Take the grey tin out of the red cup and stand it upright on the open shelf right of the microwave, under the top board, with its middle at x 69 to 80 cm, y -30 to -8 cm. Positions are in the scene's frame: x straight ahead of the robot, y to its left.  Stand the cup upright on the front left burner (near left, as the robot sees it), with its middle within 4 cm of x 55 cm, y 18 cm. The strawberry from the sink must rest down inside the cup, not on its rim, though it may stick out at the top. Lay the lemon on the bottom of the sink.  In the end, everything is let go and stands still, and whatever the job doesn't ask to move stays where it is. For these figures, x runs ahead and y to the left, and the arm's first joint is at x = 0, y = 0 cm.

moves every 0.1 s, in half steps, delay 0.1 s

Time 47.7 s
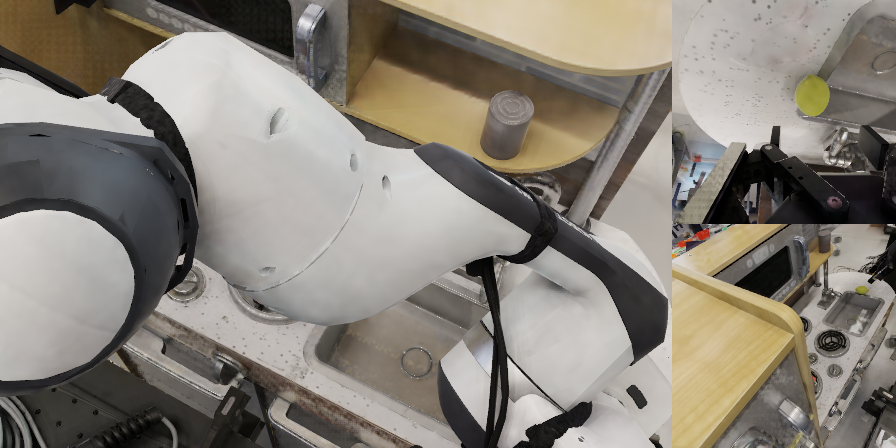C561 R558708324510583554402500518073e463576298

R494502499
R496502497
R499500496
R501498496
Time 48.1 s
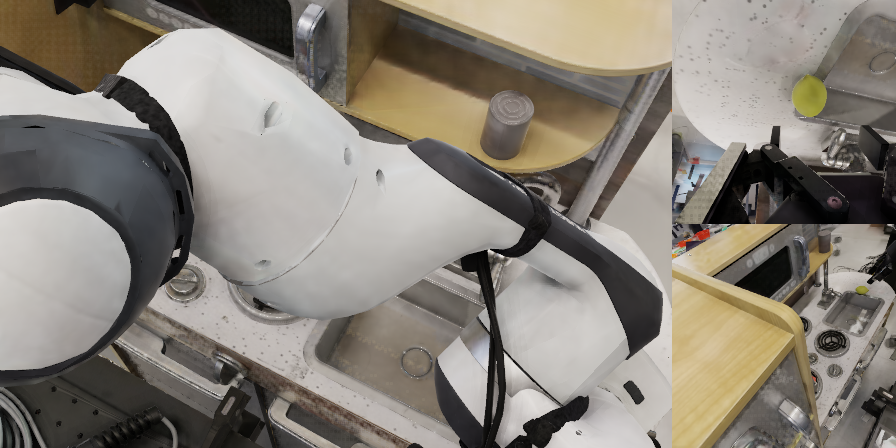C561 R557708324510584553402500518073e462577299

hold
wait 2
R504532515e508528501
R509596540e518586504
R507630551e522618503
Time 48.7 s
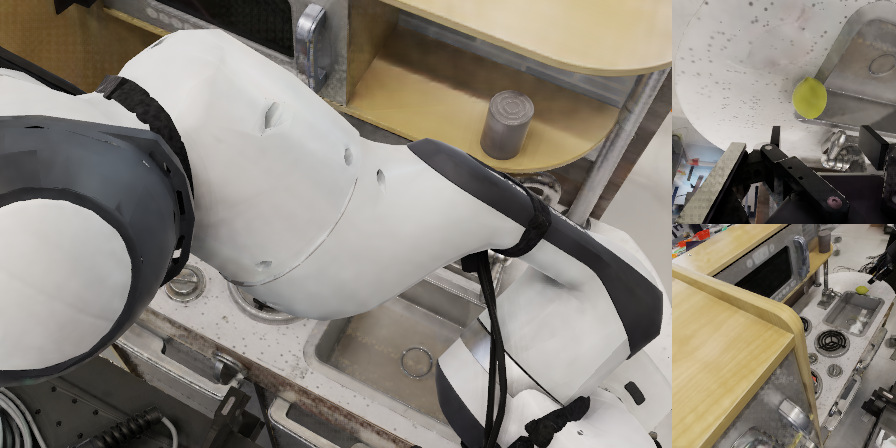C561 R557710325509584553402499517073e463580299

R510618544e520606501
R515584524
R523540511501506494500
R529508508503506492500
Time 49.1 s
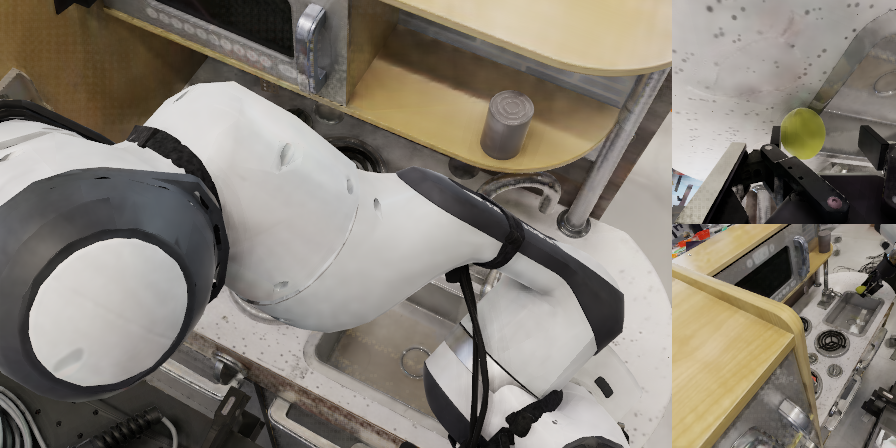C561 R554725329506585552401497515073e464590300

R527496506503506492500
R523494505503506494500
R514500504503506496500
R504502503
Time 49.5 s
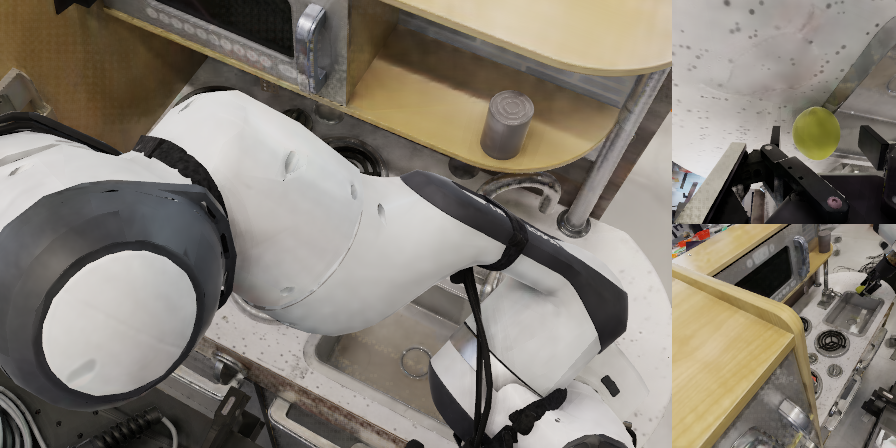C561 R558724330509584553402500518073e465592299

R498504502
hold
hold
hold
